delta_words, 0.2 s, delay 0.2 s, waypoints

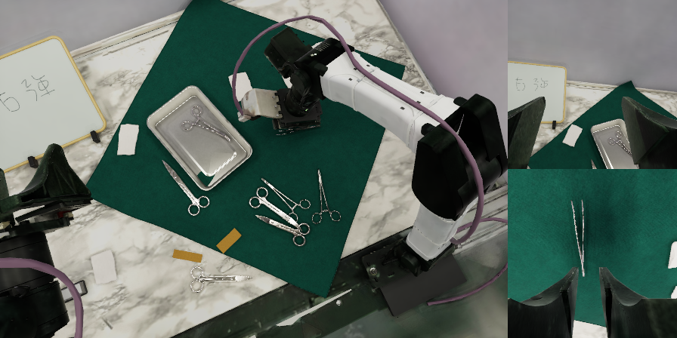R 110 721 283, -16 99 -2, -17 0 99, 25. L -287 402 95, -33 -12 94, 93 -24 30, 88. Camera 774, 0 97 22, 100 0 0

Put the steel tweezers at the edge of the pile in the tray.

R near 2 tipnear 1 cw 1 open 1 L right 0
